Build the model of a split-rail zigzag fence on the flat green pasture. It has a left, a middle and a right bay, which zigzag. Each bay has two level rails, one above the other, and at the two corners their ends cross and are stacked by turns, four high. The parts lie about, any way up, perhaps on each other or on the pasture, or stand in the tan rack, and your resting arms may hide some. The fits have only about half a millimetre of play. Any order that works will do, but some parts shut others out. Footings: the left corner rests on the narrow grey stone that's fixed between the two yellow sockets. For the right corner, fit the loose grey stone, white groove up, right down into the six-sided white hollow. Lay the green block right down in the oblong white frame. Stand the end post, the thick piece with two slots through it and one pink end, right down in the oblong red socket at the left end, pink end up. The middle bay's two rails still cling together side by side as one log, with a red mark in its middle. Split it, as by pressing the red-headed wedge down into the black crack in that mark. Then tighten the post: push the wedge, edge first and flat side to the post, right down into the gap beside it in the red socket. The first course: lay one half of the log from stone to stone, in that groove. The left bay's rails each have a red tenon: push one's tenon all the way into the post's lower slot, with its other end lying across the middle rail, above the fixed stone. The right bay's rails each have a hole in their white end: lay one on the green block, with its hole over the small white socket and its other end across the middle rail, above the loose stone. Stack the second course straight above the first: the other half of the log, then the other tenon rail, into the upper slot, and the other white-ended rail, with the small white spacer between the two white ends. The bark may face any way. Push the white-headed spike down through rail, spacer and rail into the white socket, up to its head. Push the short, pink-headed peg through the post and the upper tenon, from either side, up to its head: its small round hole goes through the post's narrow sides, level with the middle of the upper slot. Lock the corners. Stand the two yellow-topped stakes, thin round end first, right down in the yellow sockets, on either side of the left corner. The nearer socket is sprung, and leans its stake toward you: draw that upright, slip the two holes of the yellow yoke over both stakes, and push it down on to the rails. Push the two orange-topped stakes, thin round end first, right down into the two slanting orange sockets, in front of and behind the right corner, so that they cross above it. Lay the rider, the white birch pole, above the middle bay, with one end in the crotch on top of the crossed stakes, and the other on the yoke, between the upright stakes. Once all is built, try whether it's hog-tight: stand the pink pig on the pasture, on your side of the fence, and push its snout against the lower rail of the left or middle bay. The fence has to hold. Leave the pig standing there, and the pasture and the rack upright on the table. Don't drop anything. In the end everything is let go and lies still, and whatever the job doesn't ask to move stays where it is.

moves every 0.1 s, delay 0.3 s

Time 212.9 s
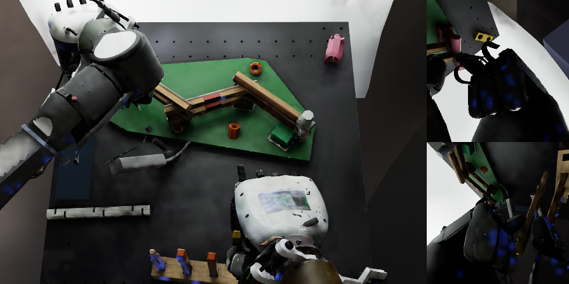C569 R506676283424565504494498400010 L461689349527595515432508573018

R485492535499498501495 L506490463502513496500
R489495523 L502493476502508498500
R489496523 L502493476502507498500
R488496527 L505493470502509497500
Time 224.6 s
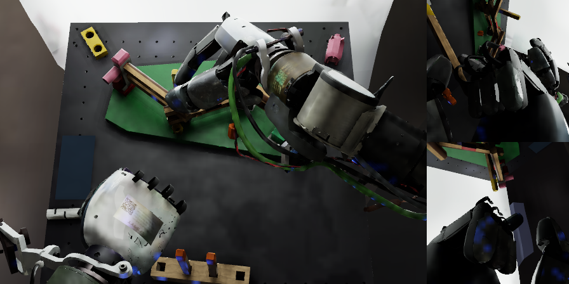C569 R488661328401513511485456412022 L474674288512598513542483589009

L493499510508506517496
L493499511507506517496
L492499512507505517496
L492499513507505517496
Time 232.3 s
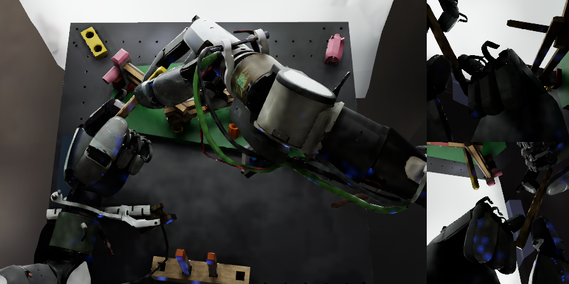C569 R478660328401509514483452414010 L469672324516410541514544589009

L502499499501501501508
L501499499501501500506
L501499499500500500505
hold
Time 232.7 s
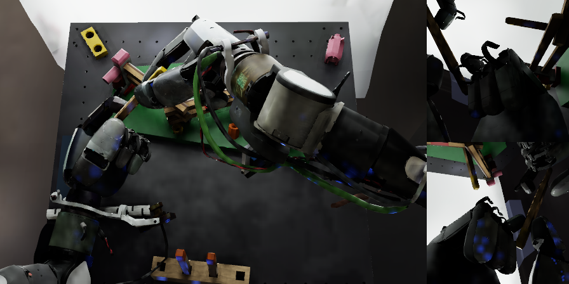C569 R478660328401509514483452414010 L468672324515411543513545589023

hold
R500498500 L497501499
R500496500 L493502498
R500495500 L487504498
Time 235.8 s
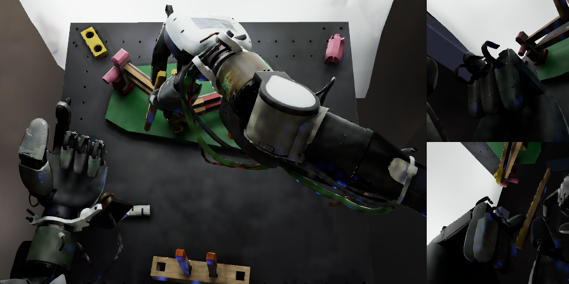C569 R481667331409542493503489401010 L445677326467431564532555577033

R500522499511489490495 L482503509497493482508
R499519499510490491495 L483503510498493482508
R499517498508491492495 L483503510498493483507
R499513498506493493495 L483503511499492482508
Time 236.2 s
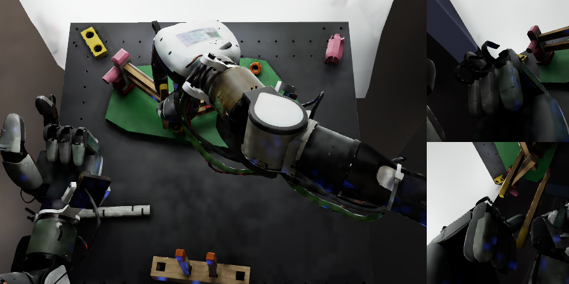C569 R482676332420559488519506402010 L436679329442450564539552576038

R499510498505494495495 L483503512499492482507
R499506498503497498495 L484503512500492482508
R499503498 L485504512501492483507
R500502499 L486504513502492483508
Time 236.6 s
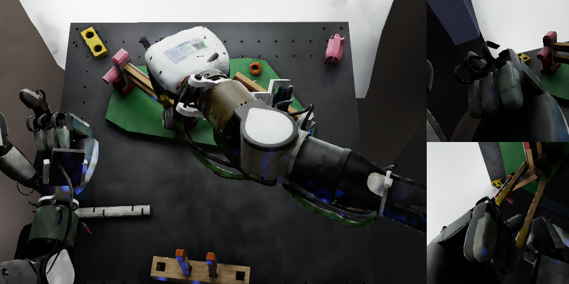C569 R482682332429569487530513406010 L428681333425470559544544578042

L487505513502492482508
L490505513502492482509
L492506513502493482507
L493506514502493482508
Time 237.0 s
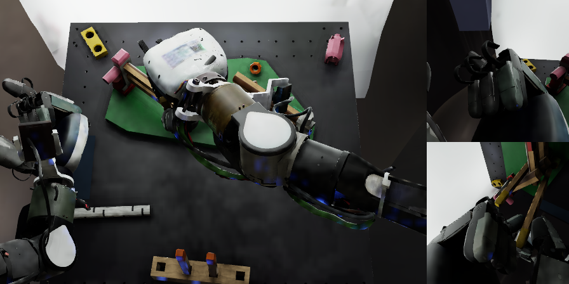C569 R482683332430570487532515406010 L422683336414488550544534583046

L493506514503493482507
L495505514503492481508
L496505513503492482507
L498505514504493482508
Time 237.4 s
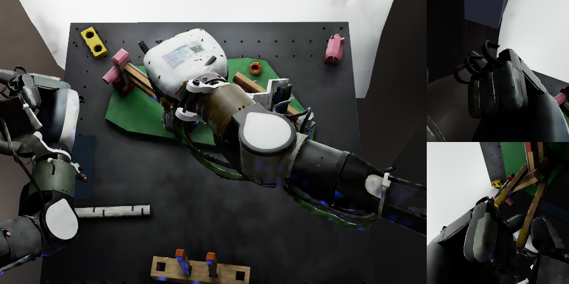C569 R482683332430570487532515406010 L417686341409513539541519589051

L498506514504493482506
L499506514504493482507
L500506514504493482507
L502506514504493482508
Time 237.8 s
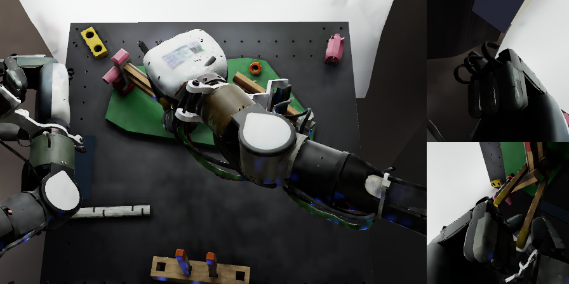C569 R482683332430570487532515406010 L414688345411533531535507594055

L502506515504493482507
L504506515504493482507
L505505515505493481506
L506506515505494481507
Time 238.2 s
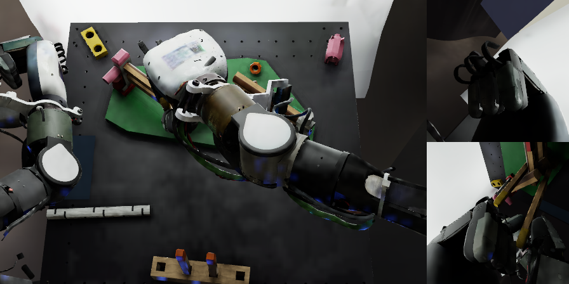C569 R482683332430570487532515406010 L413692350421557523523494597059

L506506514504494482507
L507506514504493482508
L509505515505493482507
L510506515505494482506
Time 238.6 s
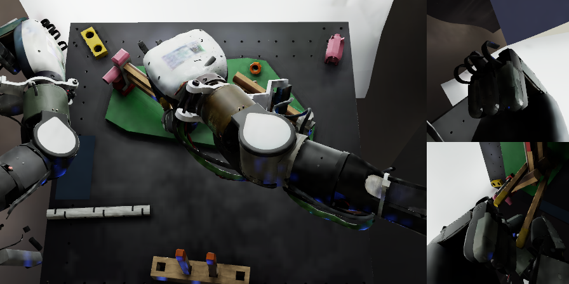C569 R482683332430570487532515406010 L414695355437575519510484598063

L511507514504494482505
L512506514504494482500
L513506515505494482500
L514506515505494482500
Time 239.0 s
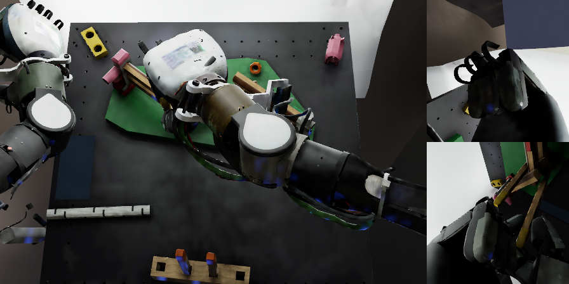C569 R482683332430570487532515406010 L416698360456588518495477597066

L514507514504494482500
L516507514504494482500
L516507514504493481500
L517507513504493481500
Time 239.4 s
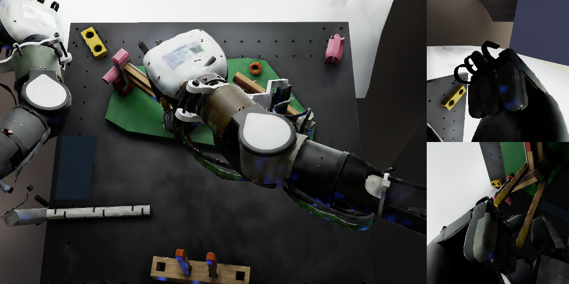C569 R482683332430570487532515406010 L420701365478595521480475595067

L518507513504494482500
L519507513504494482500
L520507513504494482500
L520507513504494482500
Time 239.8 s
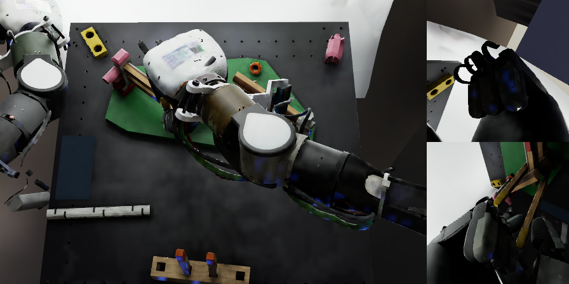C569 R482683332430570487532515406010 L425704369502597525464478590067

L520508512504494482500
L520508511504494482500
L519508509503494483500
L513506505502497490500
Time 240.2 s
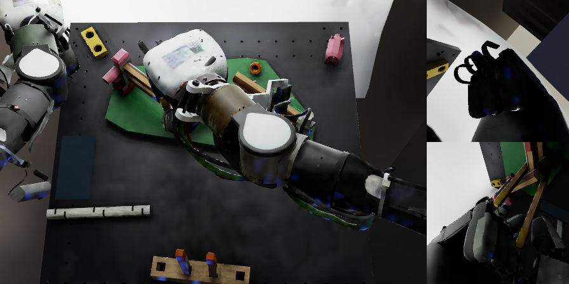C569 R482683332430570487532515406010 L432706374525592531450484585067

L511506504502497491500
L511506504502496490500
L511506504501497490500
L509505503501498493500
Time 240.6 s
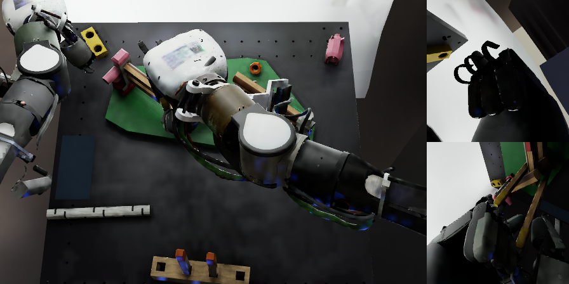C569 R482683332430570487532515406009 L438708377541583538441492580067

L508505503501498494500
L509505502501498493500
L509505502501497492500
L509506502501497492500
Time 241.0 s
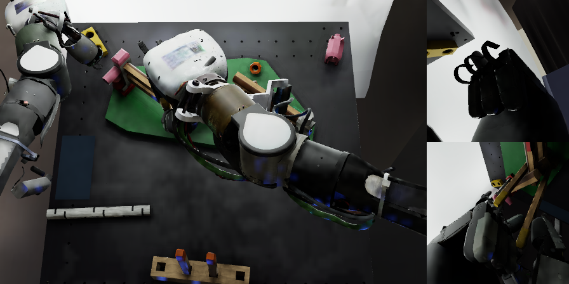C569 R482683332430570487532515406009 L440710379548577542436498577067

L508505502501498494500
L506503501
L504502500
L503501500
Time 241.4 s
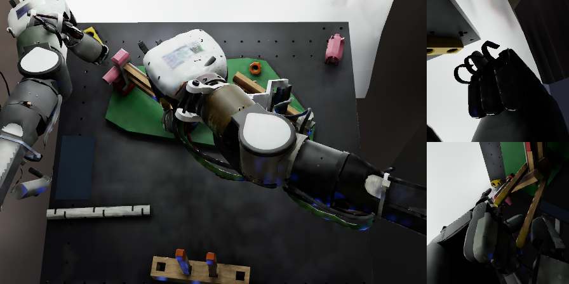C569 R482683332430570487532515406009 L442711379554571545433503574067

L503501500
L503501500
L503501499
hold
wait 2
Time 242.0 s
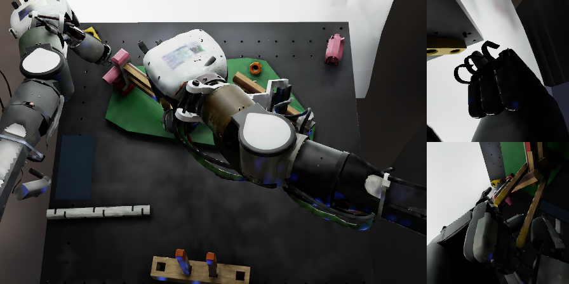C569 R482683332430570487532515406009 L443711380555570546433504574067

hold
R499505499
R499509499
R499510499
R499508500
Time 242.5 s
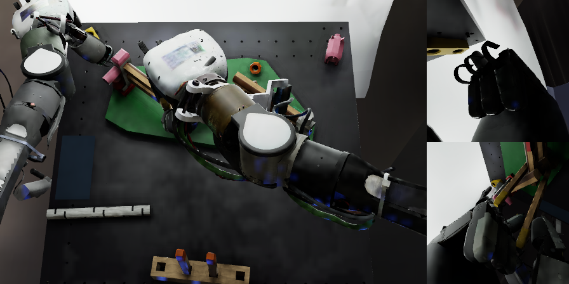C569 R482683332430570487532515406009 L444712380555570545433505574067

R499508501
R500509503
R500507502
R500507501
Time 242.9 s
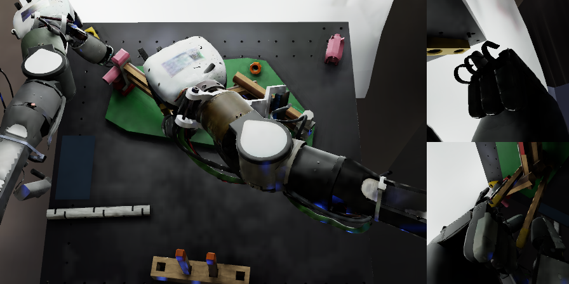C569 R482686331430570487533515407009 L444712379556570545433505574067

R500507501
R501509502
R501508502
R501505501
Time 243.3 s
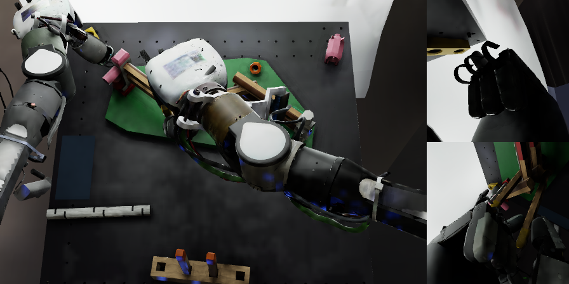C569 R482689332430570487532515407009 L444712379556570545433505574067

R500502501
hold
hold
hold
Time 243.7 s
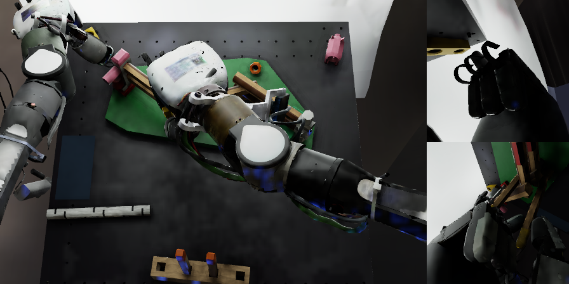C569 R482691332430570487533515407009 L444712379556570545433505574067

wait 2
R500501500500500499507 L500502501
L500505501
L498507501
L501508501
L502508501
L502507501
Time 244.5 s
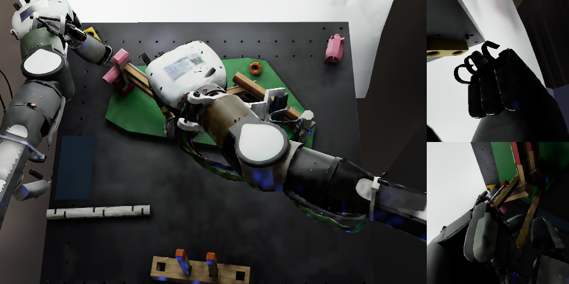C569 R482691332430571487533515407009 L444712380555570546433505574067

L502507501
L502506501
R500499500 L502506501
R500498499500500501500 L502506501
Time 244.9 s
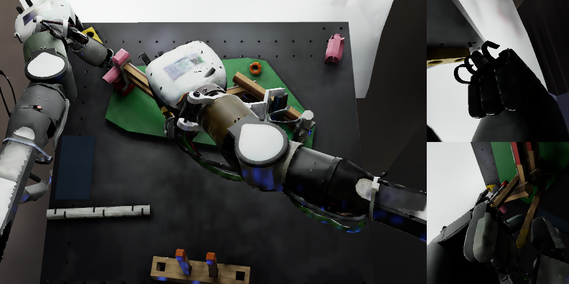C569 R482691332430571487533515407009 L444715380555570545433505574067

R500498499500500501517 L502505500500501500495
R500498500500500500517 L503505499500501500495
R500499500501500500509 L502505498499501500493
R500498501501500501507 L502505498499501501493
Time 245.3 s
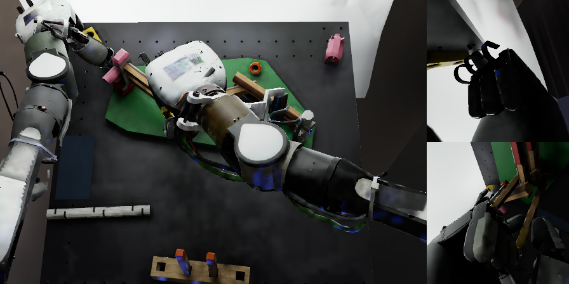C569 R482691332430571487533515407010 L444716381555569546433504574067

R500498500501499500506 L503504498499501501493
R500497500500499500505 L503504498499500500493
R499497500500500501505 L503504498499500500493
R500499500 L502504498499501501493
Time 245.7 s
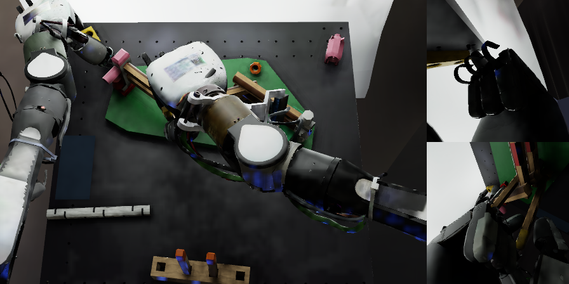C569 R482691332430571487532515407015 L444716381556569546433504574063

L502503498499501501493
L502503498499500501493
L502503498500500500493
L502503498500501500495
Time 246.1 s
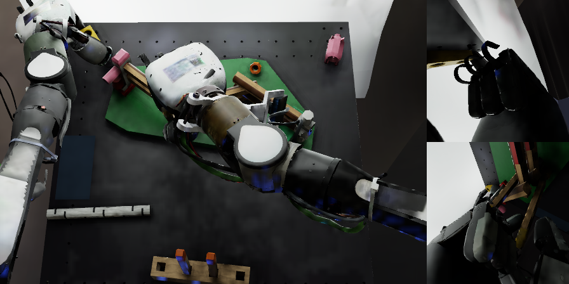C569 R481691332430570486533515407016 L444716381556569546433505574057

L501503498499501500507
R502495501 L501498498
R504491502 L501494499
R506487503 L501491499
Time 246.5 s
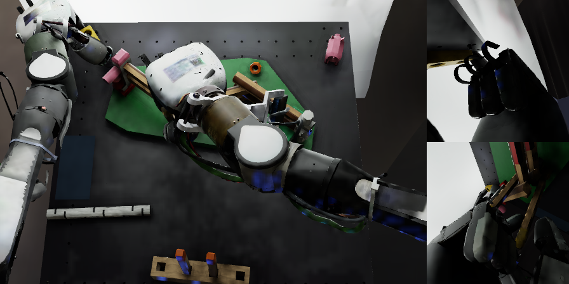C569 R482691332430570486533515407016 L444716381556568547433504574057

R507487503 L500490501
R507489503 L499489502
R506491502 L498488503
R504492501 L497488504
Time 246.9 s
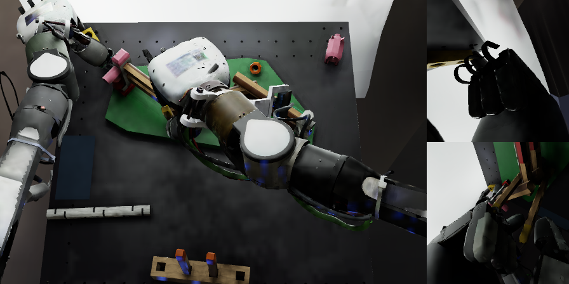C569 R483688332430570486533515407016 L444716380555571545433505575056

R502495500 L496486504
R500498500 L496483505
L496482505
L493483506502498499500
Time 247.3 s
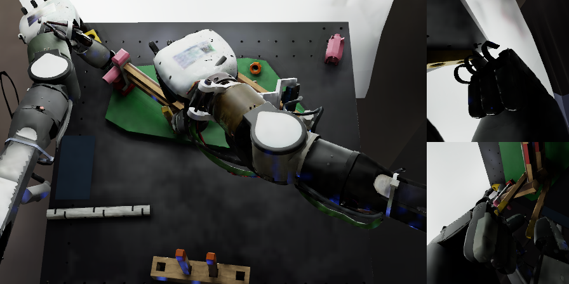C569 R485685333430570487533515407016 L446716379555571543435505575056

L492486505502498499500
L493488505502498498500
L494490505502498498500
L495490505502498498500
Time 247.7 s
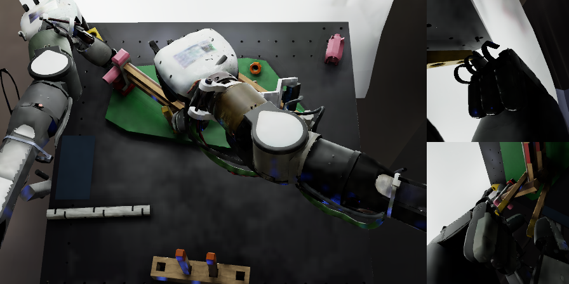C569 R485685333430570487533515407016 L446714379555572542435505576056

L495490505502498499500
L496492504
L496495503
L498498501
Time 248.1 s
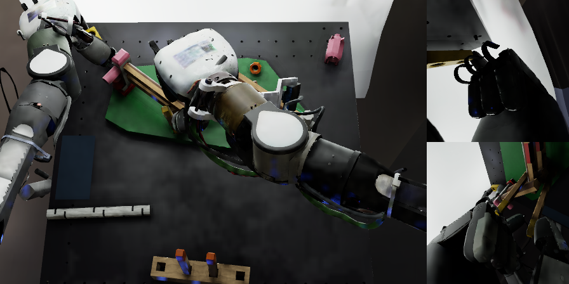C569 R485685333430570487533515407016 L446713379556571543435505576056

hold
hold
hold
hold
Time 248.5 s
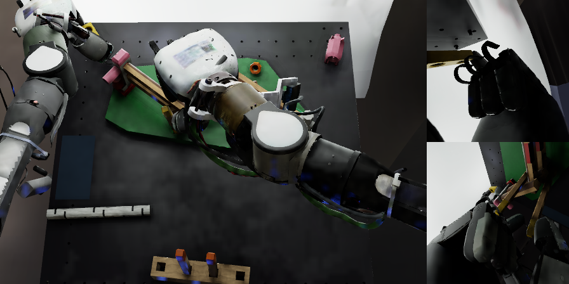C569 R485685333430570487533515407016 L445711380555570544434505575056

R505494496499502502500 L500487493502506500490
R510489491498505504500 L499474486504511500490
R510490493498504504500 L494475486503509500490
R514490488498505504505 L493475483502507501490
R518489480498506505505 L497473479503508501490
R520488475498506506505 L503470476503510500490
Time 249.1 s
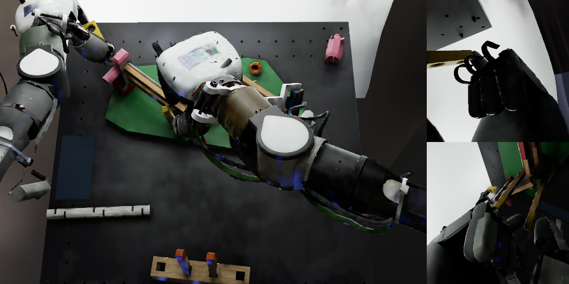C569 R486683331428568487531514406016 L447707378559569542440503580056

R521489473498506505505 L508471474503510500490
R522491470498507505505 L509472473503509500490
R520491469498506505500 L511474473503509500490
R519493467498505504505 L514476473503509500490
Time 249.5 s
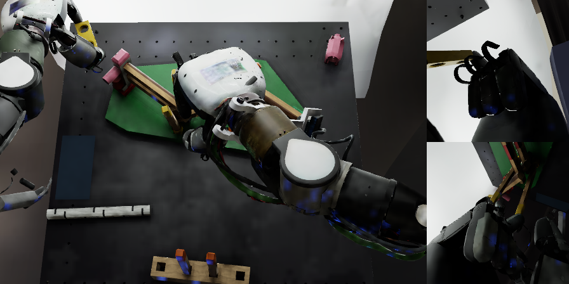C569 R491679322421561490522513403017 L447696370563568537450499587056

R518494467497506505500 L516477473503508500490
R518495467497506504500 L518478474503508500490
R517497466498506504505 L521480475503508500490
R515497465498506505500 L523482474503509501490
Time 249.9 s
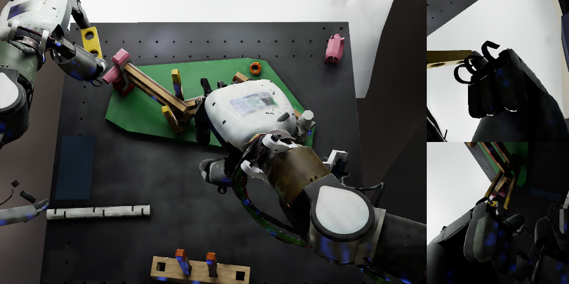C569 R497675310416554494514511401018 L453687360568566532461495592056

R514499464498506504500 L524484475502509501490
R511500465497506504500 L527486475502509500490
R508502466497506505500 L529487476503509499490
R506502467497506505500 L529489476503509500490
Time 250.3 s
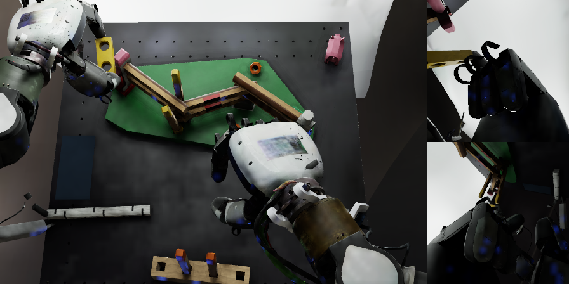C569 R501674297412547499505508400018 L460680351570566527472491596056

R505504474498505503500 L527493479503509500490
R502504482498504502500 L524496482503509500490
R501505488499503501500 L519500486502507501490
R499503491499502502500 L516501488501506501490
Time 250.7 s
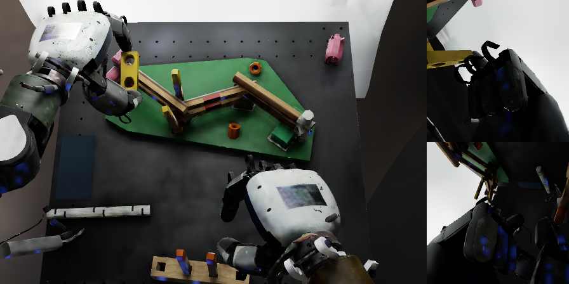C569 R503674285409540505496504400019 L471675342573565521483487598056

R499503492 L513501490501505501490
R499502494 L509502493500503500490
R498503495499501501500 L508504494500504500490
R497503495499502502500 L507505495501504501490
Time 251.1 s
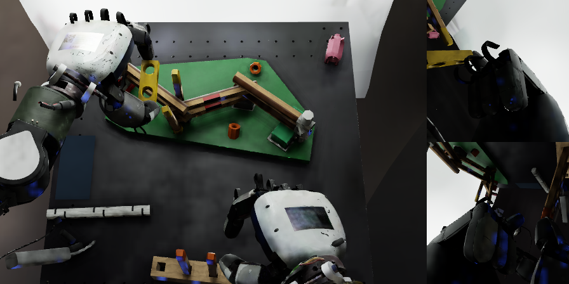C569 R504675281408538509491502400019 L477673338574564518491483598056

R496504494499502502500 L507506494501504501490
R495504493499501502500 L508506494500504501490
R495505493499501502500 L508507494500505501490
R496504494 L507506495500504501490
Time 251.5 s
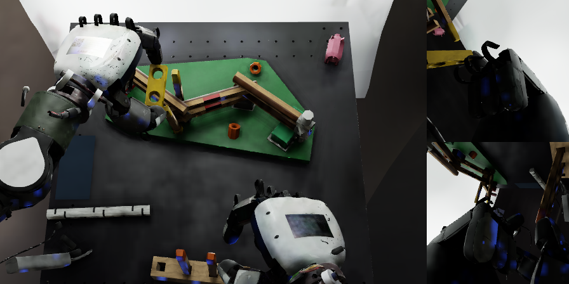C569 R503676280407536511489501401019 L479674336575564516495482598056

R497503496 L504505497
R498501498 L503503498
L502503498
L502502499
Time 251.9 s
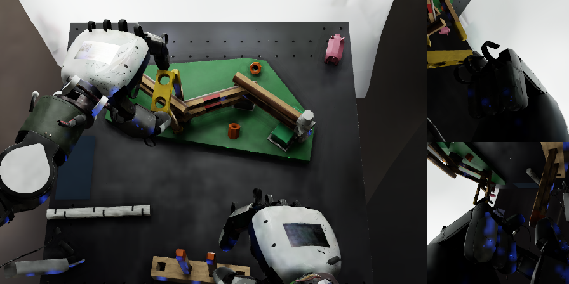C569 R502678278407534512487500401019 L481675335576564513499481598056

L501502499
L502502499
L502502499
L501502499
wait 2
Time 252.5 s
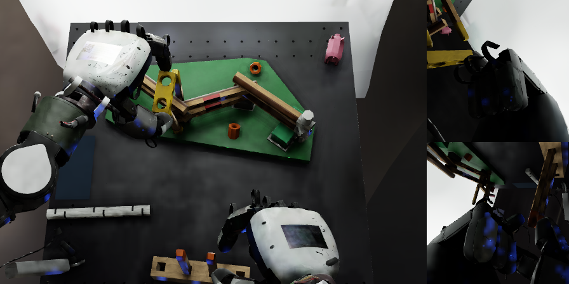C569 R502678278407534512488500401019 L482675335575565512500481598056

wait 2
L499503501
L499507502
L499510503
L499511503
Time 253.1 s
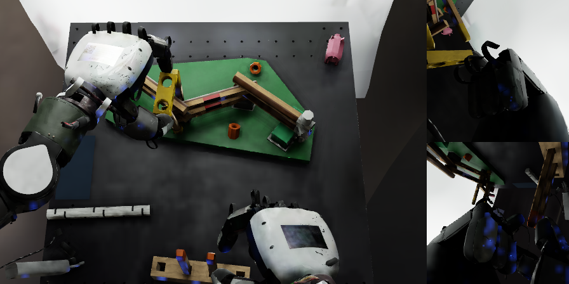C569 R502678278407534512488500401019 L482676334575565512500481598056

L500507506
L502501510
L502499508
L502498508
